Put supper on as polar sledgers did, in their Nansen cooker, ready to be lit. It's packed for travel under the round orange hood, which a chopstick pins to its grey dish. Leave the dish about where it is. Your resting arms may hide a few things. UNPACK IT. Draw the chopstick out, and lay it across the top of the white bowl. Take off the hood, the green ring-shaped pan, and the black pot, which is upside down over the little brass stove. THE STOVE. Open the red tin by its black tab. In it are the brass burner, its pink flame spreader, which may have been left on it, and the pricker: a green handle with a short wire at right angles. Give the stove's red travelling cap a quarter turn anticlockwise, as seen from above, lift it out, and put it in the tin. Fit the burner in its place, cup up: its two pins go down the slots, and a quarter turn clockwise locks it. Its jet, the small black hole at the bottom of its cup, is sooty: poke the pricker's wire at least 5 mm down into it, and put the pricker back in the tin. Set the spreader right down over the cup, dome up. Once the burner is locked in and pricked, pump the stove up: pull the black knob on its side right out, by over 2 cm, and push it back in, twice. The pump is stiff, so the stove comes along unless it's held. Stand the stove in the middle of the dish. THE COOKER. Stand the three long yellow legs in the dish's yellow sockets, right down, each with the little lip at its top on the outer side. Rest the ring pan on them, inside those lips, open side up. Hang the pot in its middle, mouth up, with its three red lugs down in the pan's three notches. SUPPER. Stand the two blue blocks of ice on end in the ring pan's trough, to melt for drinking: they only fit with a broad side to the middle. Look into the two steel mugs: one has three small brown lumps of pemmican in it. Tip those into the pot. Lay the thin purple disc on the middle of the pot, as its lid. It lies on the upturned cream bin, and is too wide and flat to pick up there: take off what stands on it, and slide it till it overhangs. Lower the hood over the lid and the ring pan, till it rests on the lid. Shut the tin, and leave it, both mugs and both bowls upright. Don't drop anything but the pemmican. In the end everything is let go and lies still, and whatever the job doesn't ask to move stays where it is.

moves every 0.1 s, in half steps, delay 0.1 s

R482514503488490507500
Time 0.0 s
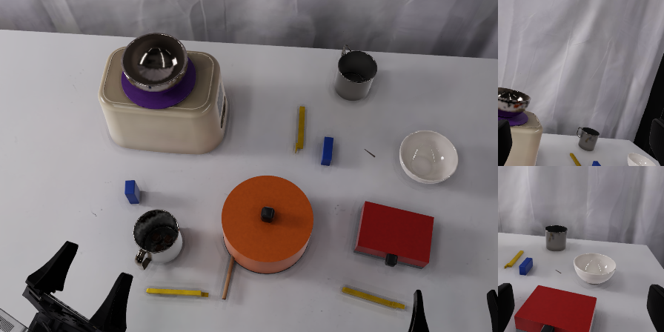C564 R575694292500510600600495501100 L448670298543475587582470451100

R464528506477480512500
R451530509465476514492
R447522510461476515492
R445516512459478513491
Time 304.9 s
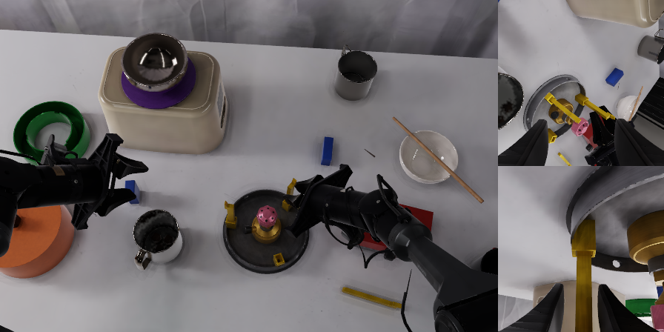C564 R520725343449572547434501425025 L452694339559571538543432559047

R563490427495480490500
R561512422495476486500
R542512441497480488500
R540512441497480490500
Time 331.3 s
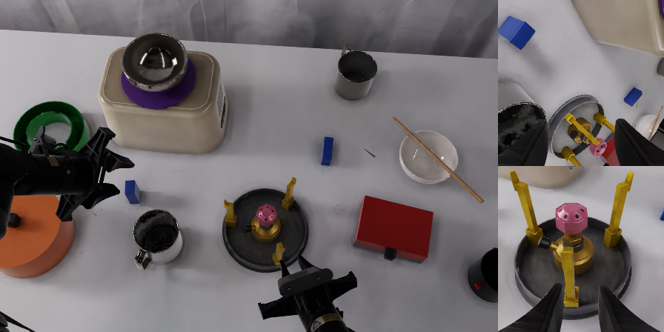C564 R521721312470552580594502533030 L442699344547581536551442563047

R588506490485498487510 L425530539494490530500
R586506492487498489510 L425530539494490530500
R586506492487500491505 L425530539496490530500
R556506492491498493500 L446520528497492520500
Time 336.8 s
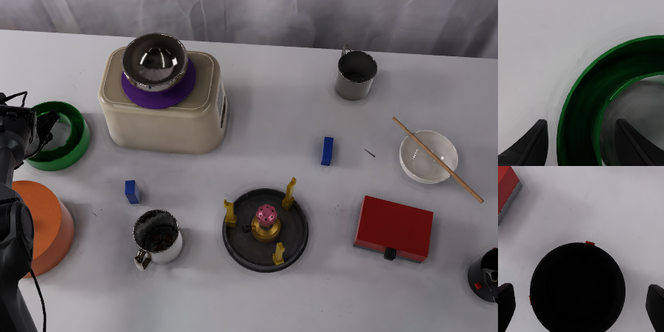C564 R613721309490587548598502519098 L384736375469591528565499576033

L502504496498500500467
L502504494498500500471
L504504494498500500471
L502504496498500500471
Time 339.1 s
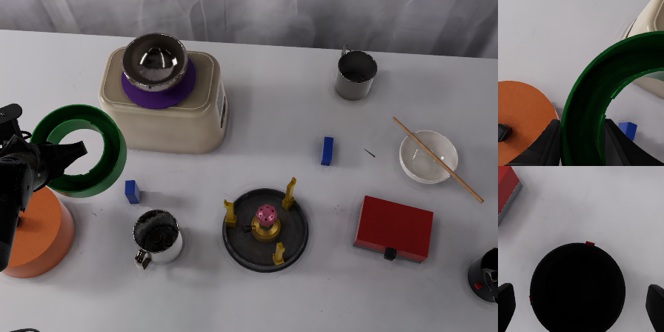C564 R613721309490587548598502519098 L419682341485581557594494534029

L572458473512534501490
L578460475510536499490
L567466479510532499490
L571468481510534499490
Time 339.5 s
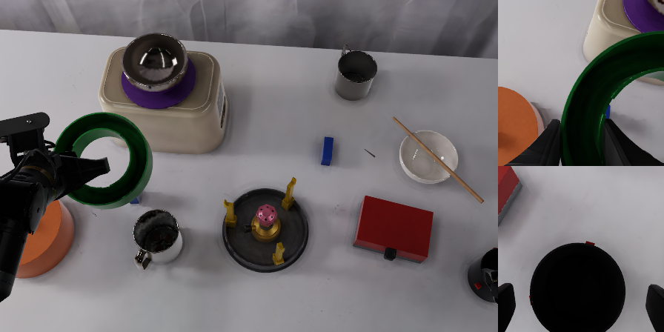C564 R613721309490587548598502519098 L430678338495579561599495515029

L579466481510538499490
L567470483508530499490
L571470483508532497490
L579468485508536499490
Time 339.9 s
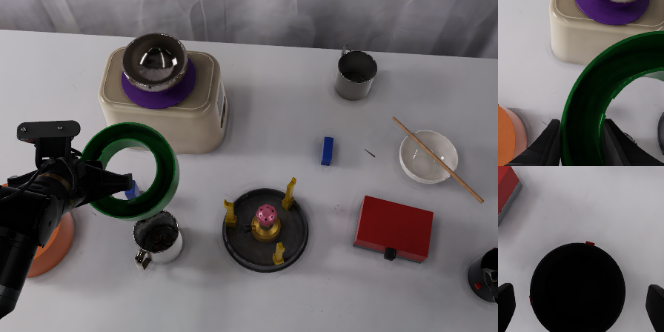C564 R613721309490587548598502519098 L440677335504578562600497497029

L565468487508530497490
L572470491506532498490
L580476493504536500490
L570480493504532500490
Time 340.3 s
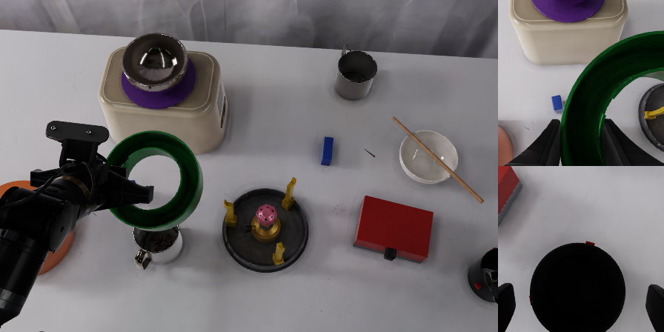C564 R613721309490587548598502519098 L451674333514578561598499478029

L574492499500532500490
L580500502496534500490
L573500505496530500490
L575508507496528500490
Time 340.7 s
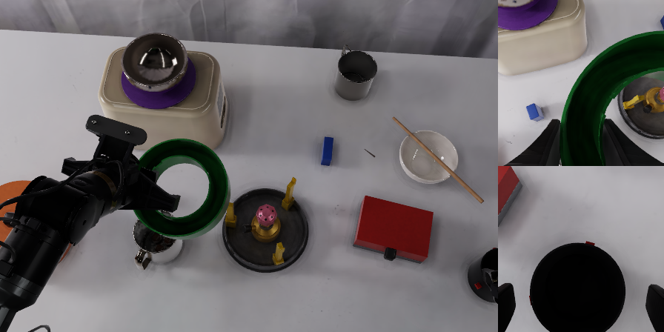C564 R613721309490587548598502519098 L463676333523581554592501461029

L577514513494528502490
L579518515492528503490
L577524519492528503490
L576530521490526503490
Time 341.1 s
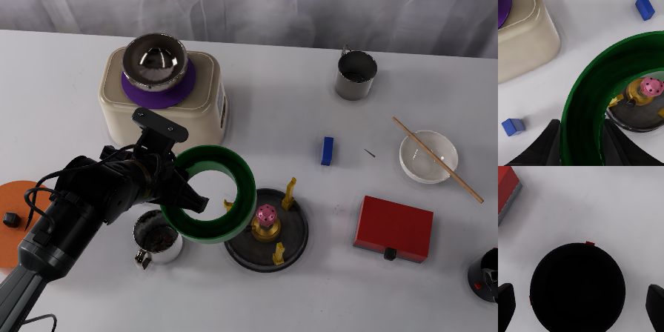C564 R613721309490587548598502519098 L474682336526585546585502448029

L578532523490524503490
L557520514494518500490
L555522516494516500490
L554524520494514500490
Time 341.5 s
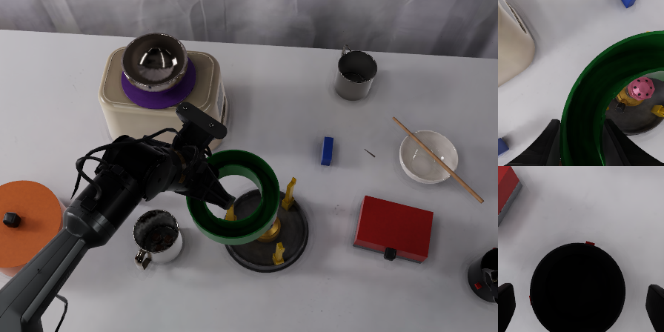C564 R613721309490587548598502519098 L483690340527589538579502438029

L556526522494514500490
L549524519494514498490
L535510508496510496490
L528506504498506496490
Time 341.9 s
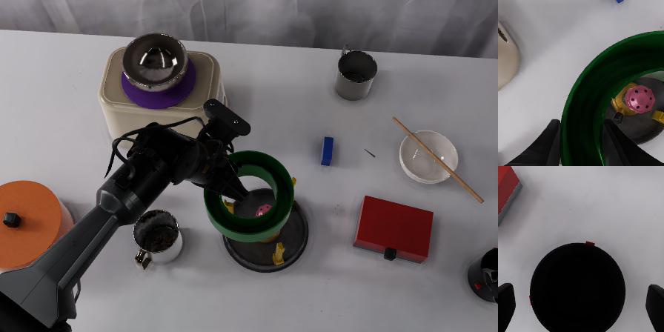C564 R613721309490587548598502519098 L489697344527591532574501433029

L524504502500506496490
L524504504500504496490
L522504504502504496490
L522498504502504494490
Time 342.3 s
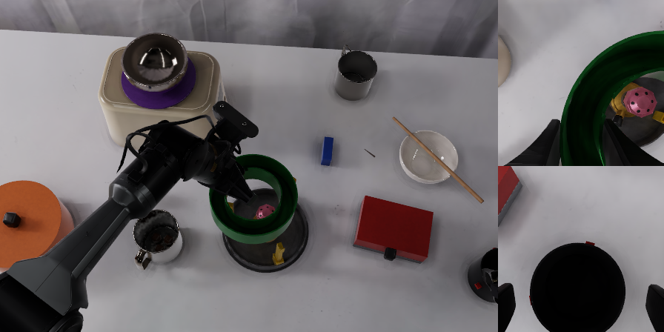C564 R613721309490587548598502519098 L491701344526592529573501432029

L522496506504504494490
L521496507504504494490
L523494508503502492490
L521492507503502492490
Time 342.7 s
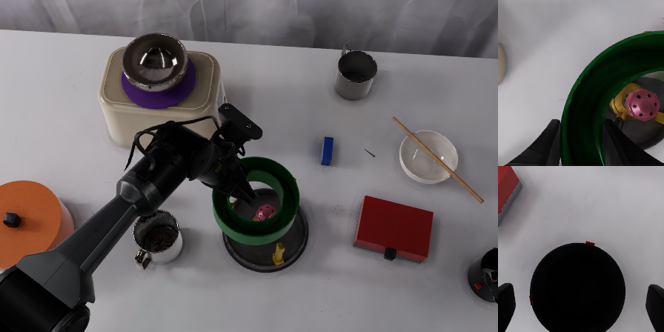C564 R613721309490587548598502519098 L492703345525593528572501431029

L518486505503502492490
L516482503503502492490
L516480501503502492490
L514480501503500492490
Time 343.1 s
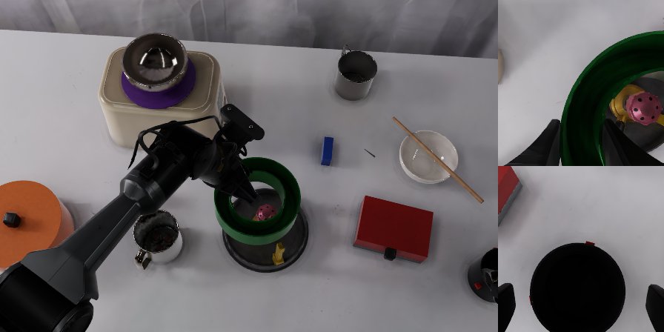C564 R613721309490587548598502519098 L492704346526593528572501430029

L514480501503500492490
L514480501503500492490
L514480501503500492490
L514480501503500492490
L514480501503500492490
L512482501504500494490
L508486501
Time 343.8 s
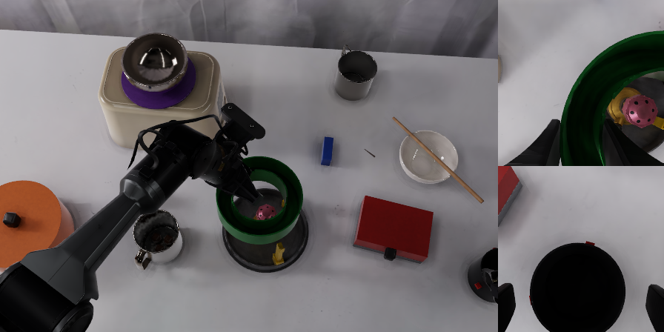C564 R613721309490587548598502519098 L494703346528592528572499430029

L504488500
L502490500
L502492500
L502490500
L502492500
L502492500
L502492498
L502492498
L502492500
L502492500
L500492500
L512520497502502498490
L522548496502502496490
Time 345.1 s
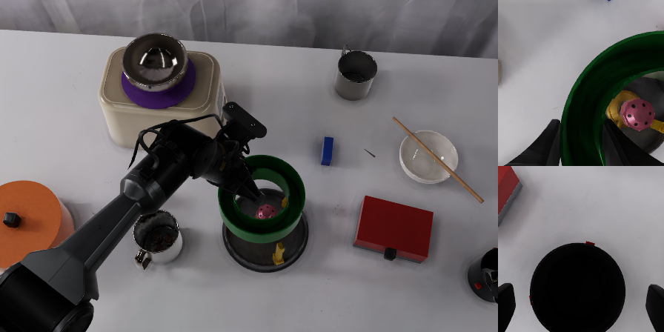C564 R613721309490587548598502519098 L494703346529591529572500430029

L524558496
L510520495
L496472496
L494468498
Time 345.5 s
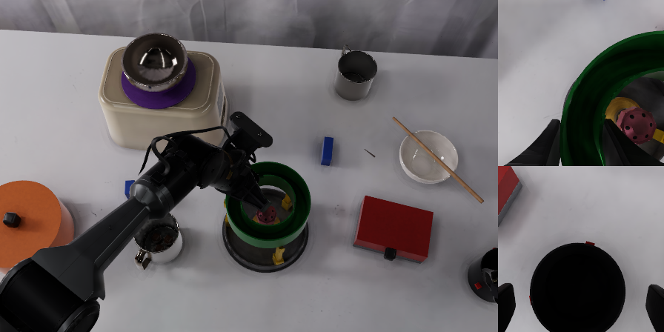C564 R613721309490587548598502519098 L497708346530591529571499429029

L494484496
L496504496
L496514496
L496518496
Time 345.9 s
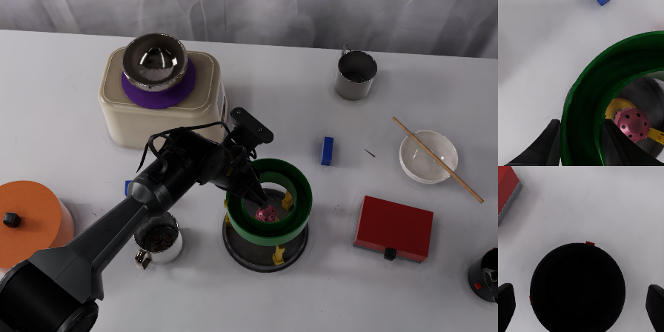C564 R613721309490587548598502519098 L497706346530591529571499429029

L496518498
L496518498
L498516498
L500514498
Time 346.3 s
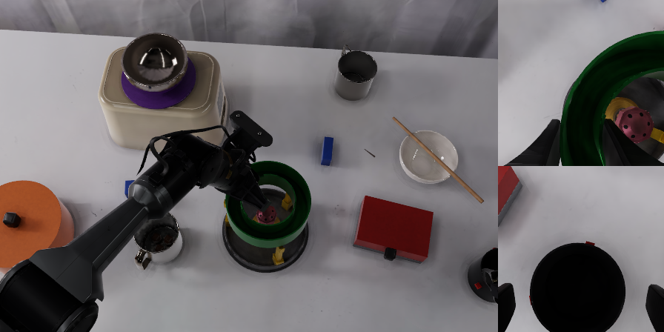C564 R613721309490587548598502519098 L497708345531591529571499429029

L502514498
L504512498
L506512496
L506512496
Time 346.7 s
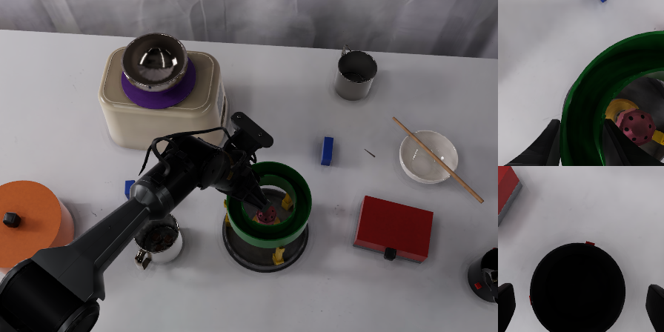C564 R613721309490587548598502519098 L498709345531591529570499429029

L508510495
L498508498498500500518
L490506503500500500518
L490506503500500500514
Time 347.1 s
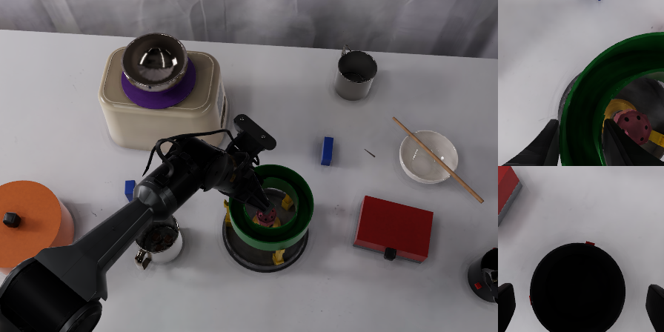C564 R613721309490587548598502519098 L499710345532590529570498429044

L490508499
L488512497
L488512495
L488512495
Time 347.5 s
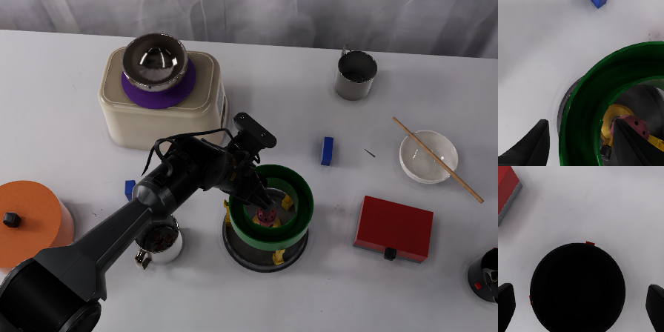C564 R613721309490587548598502519098 L500709346533590530570498429045

L488512495
L488512495
L488512495
L488512495
L490510495
L494506496
L496504496
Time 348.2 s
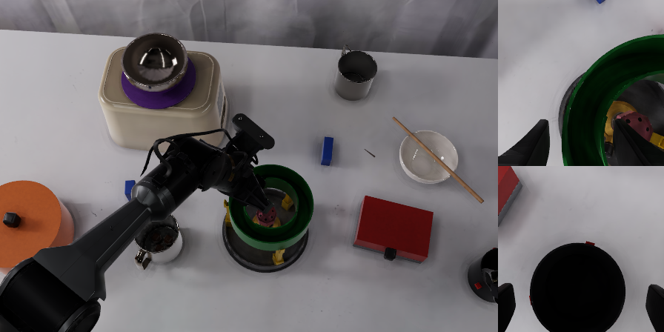C564 R613721309490587548598502519098 L499710345532590529570498429045

L496504498
L496504498
L496504496
L496504496
L496504496
L496504498
L496504498
L496504496
L498504496
R497520508 L498504496
R495542514500496500500 L498504498
R495556512 L498504498
R496562506 L498504498
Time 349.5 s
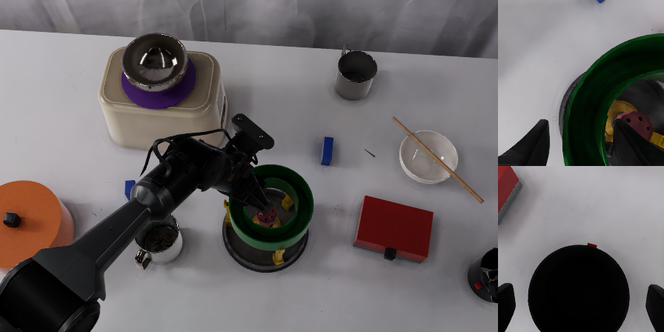C564 R613726310488587548598503520098 L498710345532590529570498429045

R498542502 L498504498
R498522500 L498504498
R498508500 L498504498
R496506498 L498504498
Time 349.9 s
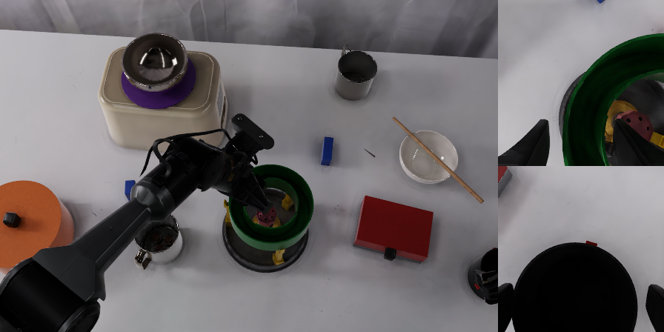C564 R613730311489587548598502520098 L498710345532590529570498429045

R496506498500500500460 L498504498
R494506498500500500460 L498502498
R496506498498500500460
R496506496498500500460
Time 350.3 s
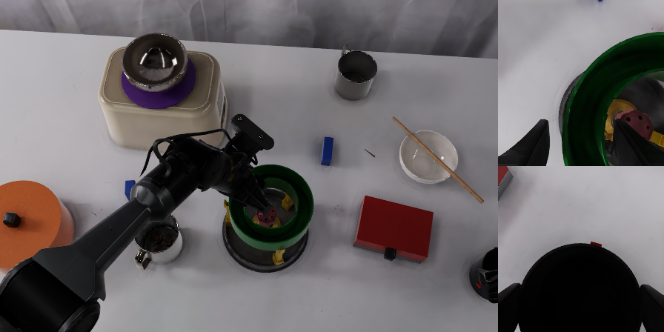C564 R613730311488587549598502520086 L498710345532590529570498429045

R496506496498500500460
R496500496 L494472500
R496492496 L490442499500504502500
R496490496 L490432501
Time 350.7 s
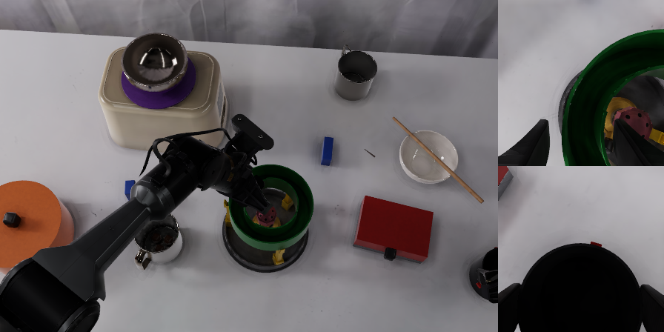C564 R613730311488587548598502519086 L497708345531591527570498429045

R496478498 L462448505502516504500
R496466500 L436474508502526506500
R496462500 L432490509503528508500
R482446505504496494490 L430502505500528506500
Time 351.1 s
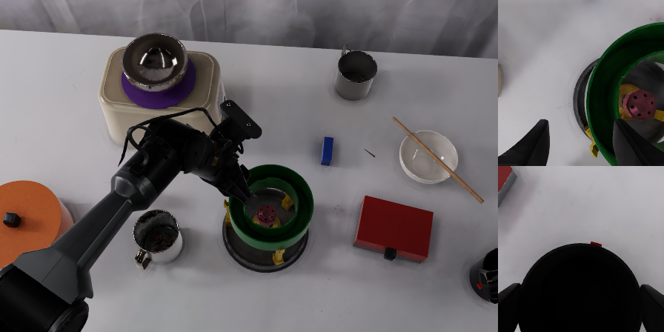C564 R613728310487587547598504520086 L489701347531592526562501421045

R464432508505494492490 L428512503498530504500
R455422511505492492490 L428516501498532502500
R445428512506490494490 L428520503498530500500
R437434514505490492490 L432520503498530500500
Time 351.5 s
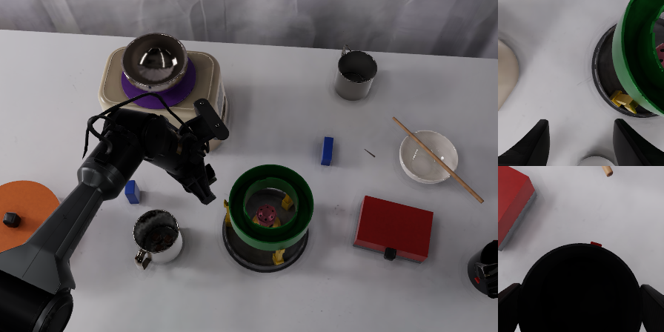C564 R606718312488587549597500523086 L476704348532593519548501413045

R431438515505488492490 L434522503498528498500
R447452512506492494490 L452518499498522498500
R447454512506492494490 L452524499498520496500
R441452514508490493490 L446530500496522494500
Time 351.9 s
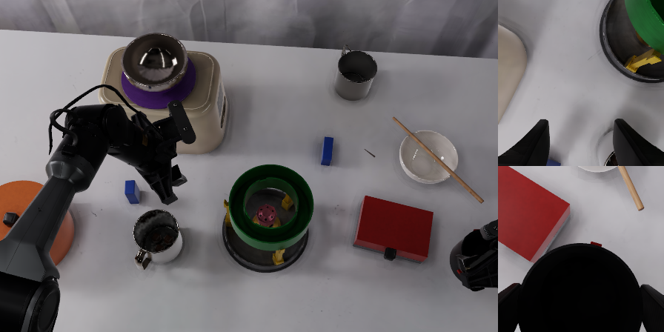C564 R596711313486586549595498530086 L466706349535592516537502407045

R431446517508488493490 L438538502495526492500
R447454512508490495490 L450532501495520492500
R445456512506490496490 L452534499497518490500
R437456514506488496490 L446538500497518488500
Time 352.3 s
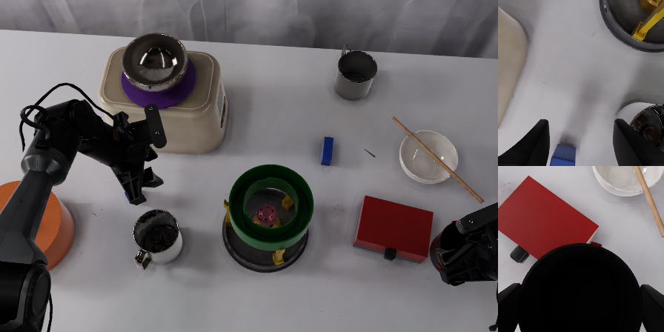C564 R585705315484586549593496537086 L455710350539591511526501403045

R427450517506486498490 L438544502499522486500
R443458514506490498490 L452538501499518488500
R443458512506490500490 L460540499499516488500
R435458515506490500490 L464546498499514486500
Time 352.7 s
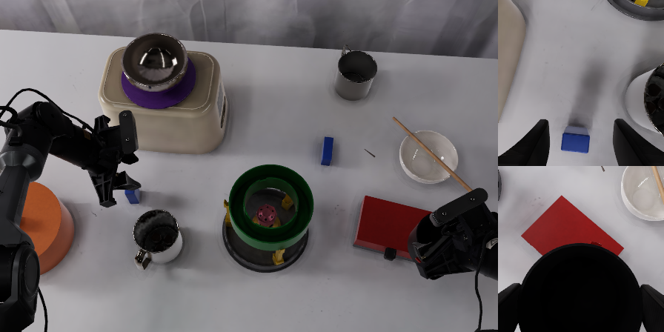C564 R574701318480586547590497544086 L445716351545589508516501401045

R425454517506488500490 L462554499499514484500
R443460514506492500490 L470544498499510486500
R443464514504494500490 L486526497497506490500
R435466516502492500490 L502510496498504494500
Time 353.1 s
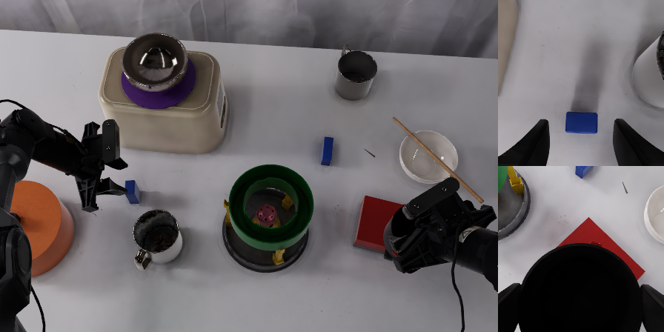C564 R563695319477585547587497550086 L439723351550586506510501400045

R423464519502492500490 L508504495496502494500
R441470516502494500490 L508502495
R441472516502496502490 L508502497
R433472517 L506502498
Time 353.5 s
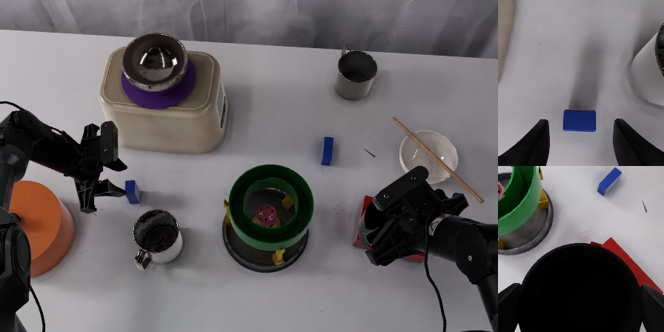C564 R552692321474586544584498554086 L439723350551586505509500400045

R421468519502496502490 L506502500
R439472516 L506502500
R439474518502500502490 L506502500
R431476519 L506502500
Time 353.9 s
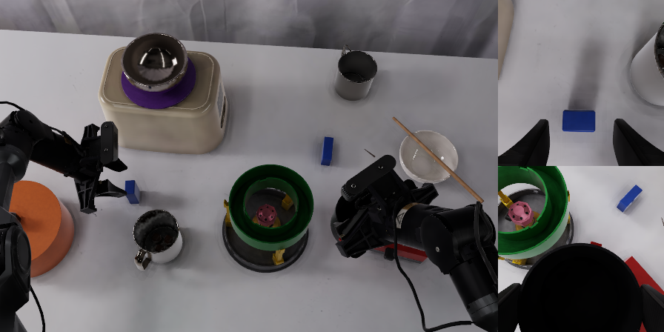C564 R540689323472586542583500556086 L439723350551586504509500400045

R419476522502502502490 L506502500
R437478518 L504500500
R437480518502504502490
R435484518
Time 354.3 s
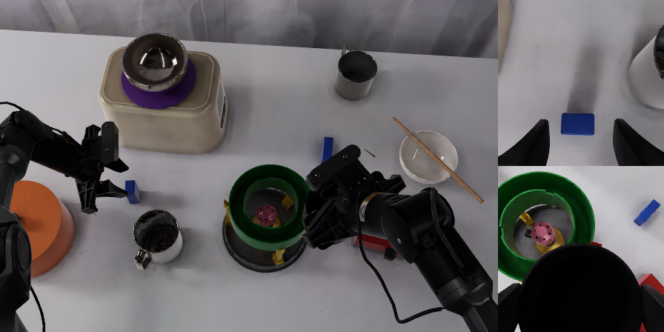C564 R529687326472587540583501556086 L440724350552585504509498400045

R433484519502506502490
R439484516502506502490
R459484513504506502490
R469490510506504502490
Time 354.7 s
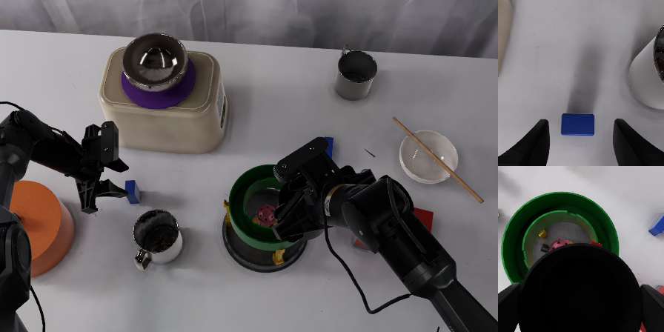C564 R518687327473588539584502554086 L440723350553585504509498400045

R473494512506504502490
R473496512506504502490
R475492512506502504490
R477490512508502503490
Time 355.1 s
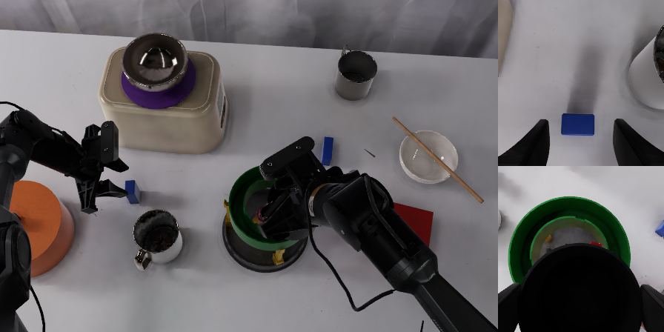C564 R515690328475589538585502552086 L440723350553585504509498400045

R477488514508502503490
R477488514508502503490
R477488514510502503490
R481486513510502503490
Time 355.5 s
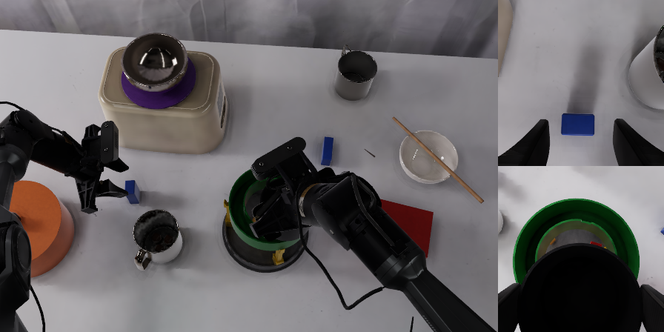C564 R513691328475589538586502551086 L440723350553585504509498400045

R487482513510500505490
R491480513510500505490
R491480511510500505490
R493480511508500503490
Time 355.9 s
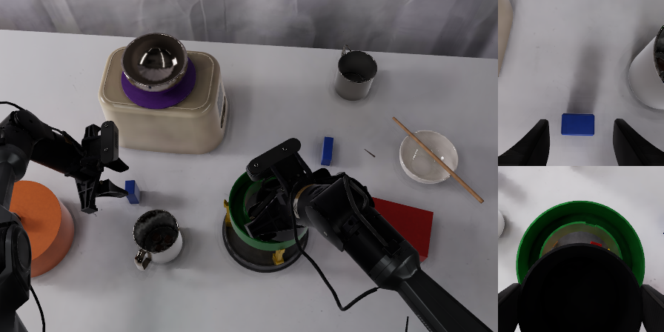C564 R512691328475589538586502551086 L440723350553585504509498400045

R493480511508500503490
R493482509508500503490
R495482508508500503490
R495482508508500503490
